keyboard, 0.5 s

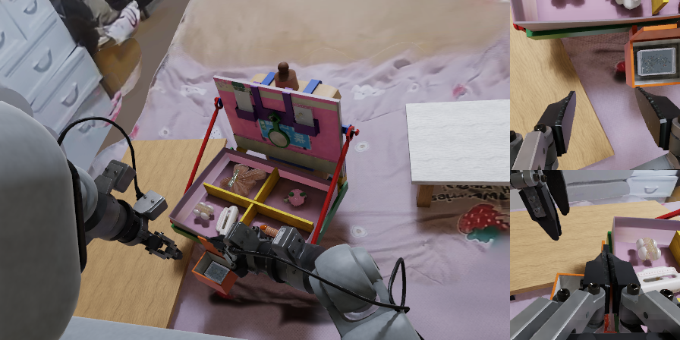R -229 644 404, -80 33 51, 51 -8 86, 5. L -323 652 397, 10 97 21, 85 2 -53, 50. Camera 860, -16 74 66, 98 22 0

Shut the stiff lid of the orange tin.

R> a9 f3 s15 i13 l8 x5 L> a66 r3 s3 k2 x1
